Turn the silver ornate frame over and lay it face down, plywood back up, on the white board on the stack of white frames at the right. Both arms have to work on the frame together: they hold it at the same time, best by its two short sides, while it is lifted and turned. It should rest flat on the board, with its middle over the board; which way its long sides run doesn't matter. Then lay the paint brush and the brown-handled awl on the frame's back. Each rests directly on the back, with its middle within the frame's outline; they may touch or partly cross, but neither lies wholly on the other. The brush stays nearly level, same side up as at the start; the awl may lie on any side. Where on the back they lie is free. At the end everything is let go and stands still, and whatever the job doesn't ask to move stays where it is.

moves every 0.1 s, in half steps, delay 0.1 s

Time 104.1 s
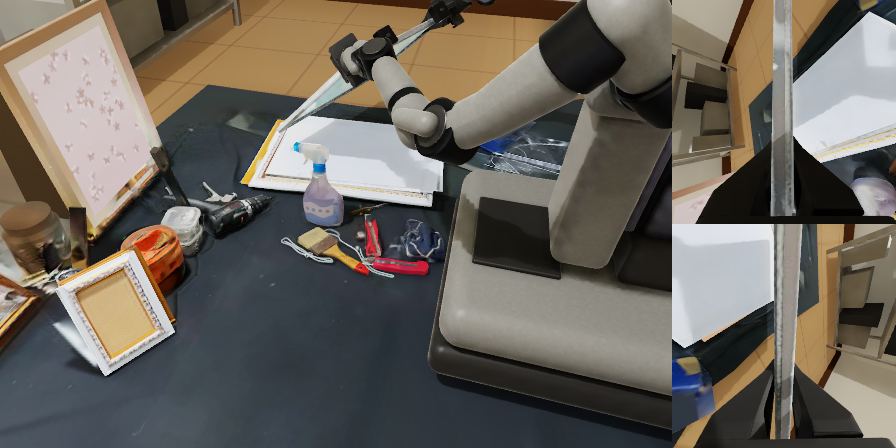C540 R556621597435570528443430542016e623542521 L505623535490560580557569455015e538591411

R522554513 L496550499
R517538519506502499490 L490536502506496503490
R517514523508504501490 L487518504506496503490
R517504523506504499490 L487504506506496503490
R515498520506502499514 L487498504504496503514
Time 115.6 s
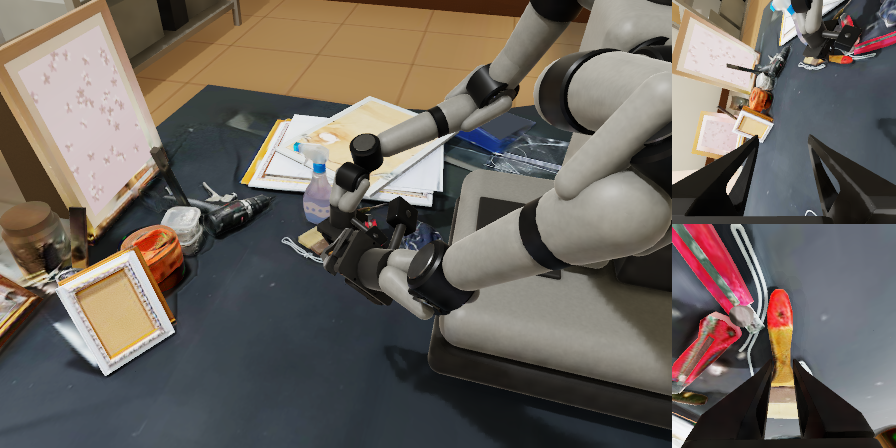C540 R500696458499600500432499427025e578609488 L497636388450555567572569496060e559542322

R557428496500516500490
R584436505502526498490
R605458530503536494490
R604470550501546494490
R584480575501550496490
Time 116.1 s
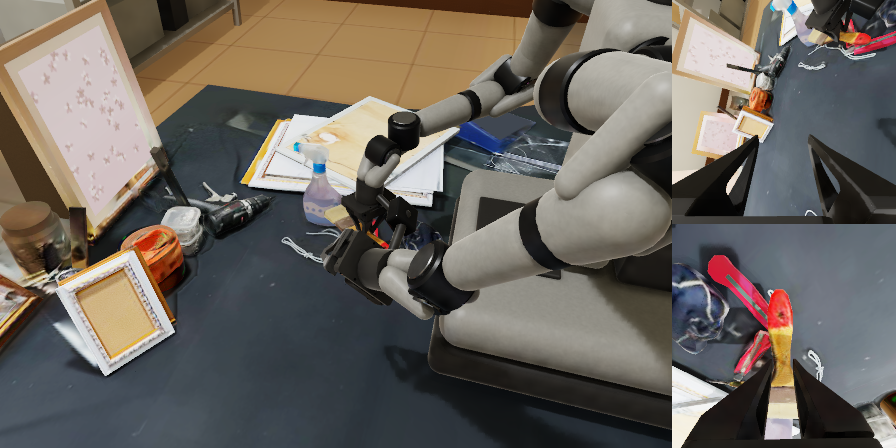C540 R515680458498600499418498443025e595609501 L497636388450555567572569496060e559542322

R566486585501552496490e567460554
R553492593503552496490e551456548
R542490595502550498490
R536492598500550500490
R537498603500552498490
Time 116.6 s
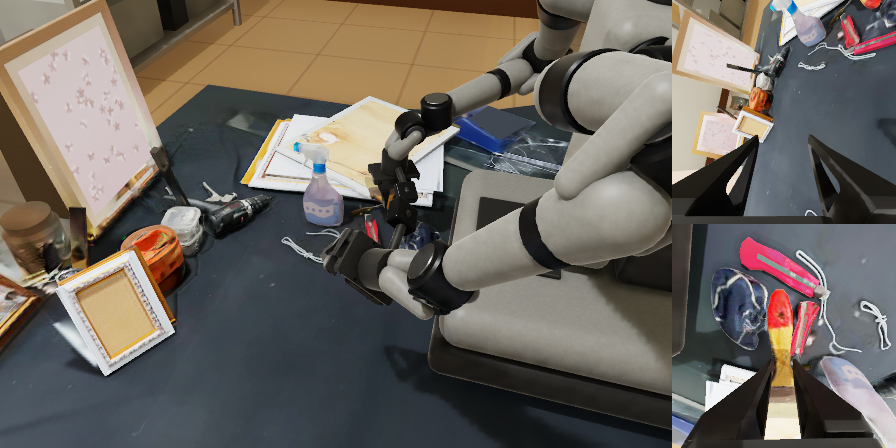C540 R528677477499600500402499481025e610602512 L497636388450555567572569496060e559542322

R536502609500548498490
R532502608500544498490
R528502611500536498490
R524506609500532498490e515462522
R520510606500524498490
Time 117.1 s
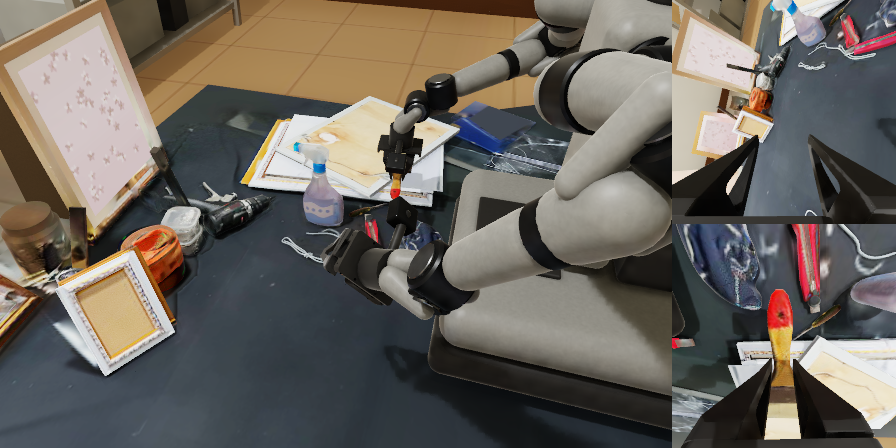C540 R535677507499600500403499524025e618594518 L497636388450555567572569496060e559542322

R513508601500516498490
R504504594500510500490
R505506588500508500490
R502506579
R496504578500504500490
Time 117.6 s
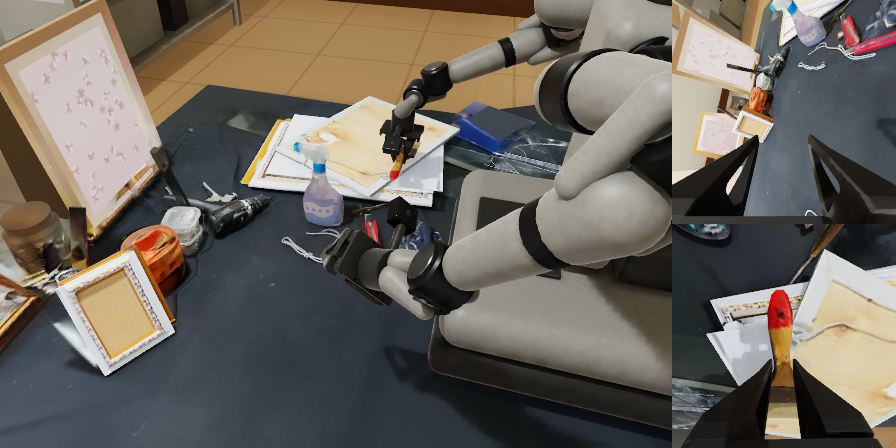C540 R539681529501600500407501536025e619590520 L497636388450555567572569496060e559542322

R489500571
R489498563
R491498557500502502490
R491498557
R491506533
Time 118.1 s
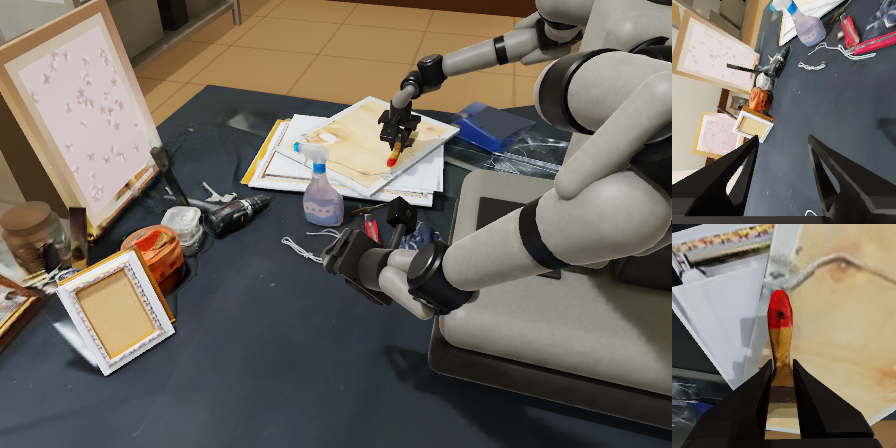C540 R539683548500600500408500539025e616592520 L497636388450555567572569496060e559542322

R490512511
R491516493
R492514497
R494508501
R492502499
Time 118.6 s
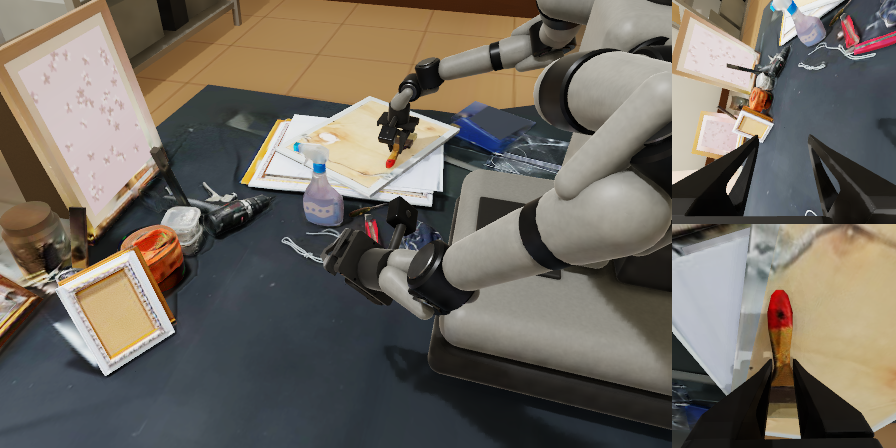C540 R539687552501600500408501539025e613595518 L497636388450555567572569496060e559542322

R490496499500498502520
R494494501500498502520
R494494501500500502518
R496494499
R496496499
